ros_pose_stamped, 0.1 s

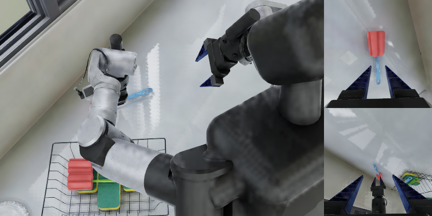R 379 -80 203, 34 26 -90, -89 39 -23, 90. L 525 167 72, 26 0 -97, 95 -17 25, 44. Camera -130 373 1070, 45 -27 -85, -52 -86 0
right_pose: {position: {x: 0.3792, y: -0.0798, z: 0.2034}, orientation: {x: -0.552, y: 0.804, z: 0.010, w: 0.222}}
right_gripper: {position: 0.0898}
left_pose: {position: {x: 0.5246, y: 0.1668, z: 0.0721}, orientation: {x: 0.757, y: 0.640, z: 0.100, w: 0.082}}
left_gripper: {position: 0.0439}

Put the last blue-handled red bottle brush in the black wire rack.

right_pose: {position: {x: 0.3794, y: -0.0798, z: 0.2033}, orientation: {x: -0.552, y: 0.803, z: 0.010, w: 0.222}}
right_gripper: {position: 0.0908}
left_pose: {position: {x: 0.5325, y: 0.1707, z: 0.0398}, orientation: {x: 0.752, y: 0.647, z: 0.088, w: 0.088}}
left_gripper: {position: 0.0437}
